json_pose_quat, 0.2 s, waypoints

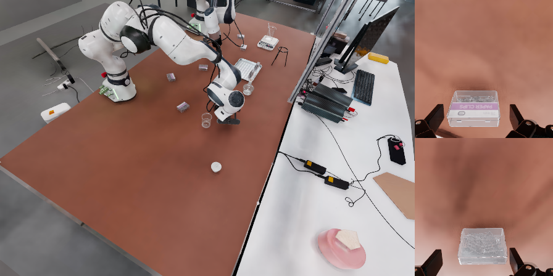R 638 -358 45, -25 54 -81, -90 -44 -1, 89. L 361 168 36, 27 20 -94, -58 82 0, 90. Camera 860 -1152 860, -22 55 -81, 89 46 7
{"right": {"position": [0.638, -0.358, 0.045], "rotation": [0.170, -0.807, 0.501, 0.262], "gripper": 0.089}, "left": {"position": [0.361, 0.168, 0.036], "rotation": [0.161, -0.297, 0.940, 0.053], "gripper": 0.090}}

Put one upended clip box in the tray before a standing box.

{"right": {"position": [0.629, -0.351, 0.065], "rotation": [0.087, -0.837, 0.522, 0.142], "gripper": 0.090}, "left": {"position": [0.363, 0.164, 0.036], "rotation": [0.164, -0.297, 0.939, 0.054], "gripper": 0.050}}
